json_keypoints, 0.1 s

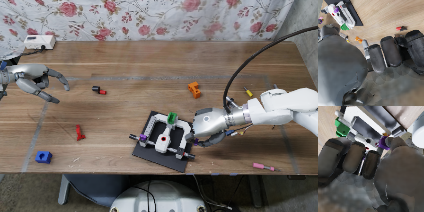R 360 -130 128, 3 14 -99, -40 -91 -14, 7, tips -45 -145 235, -45 -160 233, -18 -133 140, 0 -134 138, 15 -145 126. L 477 321 254, -37 -58 -73, 92 -14 -35, 58, tips -69 130 222, -70 200 222, -27 150 121, -12 153 121, 8 162 108. Camera 32 1 866, 55 -1 -84, -1 -100 0
{"right": {"points": [356.5, -147.4, 247.0, 365.5, -117.7, 130.3, 354.6, -142.5, 126.3], "thumb": [-45.4, -145.3, 234.6], "index": [-44.9, -160.0, 233.4], "middle": [-18.1, -133.4, 139.5], "ring": [0.3, -133.8, 137.7], "little": [15.0, -144.6, 125.8]}, "left": {"points": [521.5, 389.7, 341.5, 513.3, 315.0, 240.2, 441.5, 326.2, 267.5], "thumb": [-68.7, 130.2, 221.7], "index": [-70.2, 200.2, 221.9], "middle": [-27.4, 149.7, 120.9], "ring": [-11.7, 152.8, 120.8], "little": [7.7, 162.3, 108.2]}}

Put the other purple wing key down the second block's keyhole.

{"right": {"points": [361.9, -129.5, 247.4, 360.5, -101.5, 130.3, 352.2, -119.5, 127.8], "index": [-44.9, -159.9, 233.4], "little": [14.9, -144.7, 125.8]}, "left": {"points": [521.4, 389.9, 341.4, 514.5, 315.0, 239.6, 440.1, 326.6, 267.9], "thumb": [-68.7, 130.4, 221.7], "index": [-70.0, 199.7, 221.8], "middle": [-27.4, 149.8, 120.8], "ring": [-11.7, 152.7, 120.9]}}
